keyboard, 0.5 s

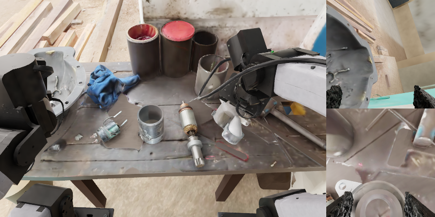R 201 445 379, 16 86 48, 82 15 -55, 53. L -311 313 351, -56 18 81, 26 -89 38, 72. Camera 567, -1 78 63, 100 1 0

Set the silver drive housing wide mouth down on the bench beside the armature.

R> a32 f28 s2 i4 l11 x41 L> r1
